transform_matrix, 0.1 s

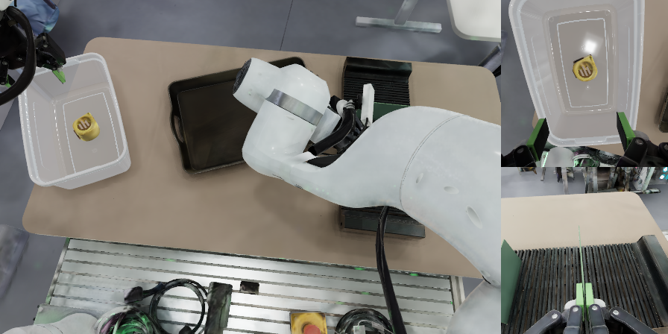R 487 -230 110, -6 -84 -54, -100 6 2, 2. L 503 468 218, 0 0 -100, 45 -89 0, 83. Camera 149 2 762, 37 4 -93, 11 -99 0
right matrix: -0.010 -0.998 -0.060 0.487 -0.542 0.056 -0.839 -0.230 0.840 0.024 -0.542 0.110; gripper: 0.002
left matrix: 0.894 0.448 0.001 0.503 0.448 -0.894 0.004 0.468 0.002 -0.004 -1.000 0.218; gripper: 0.083

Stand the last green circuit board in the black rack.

right matrix: -0.013 -0.998 -0.058 0.488 -0.542 0.056 -0.838 -0.229 0.840 0.021 -0.542 0.098; gripper: 0.000
left matrix: 0.894 0.449 0.001 0.503 0.449 -0.894 0.004 0.468 0.003 -0.003 -1.000 0.218
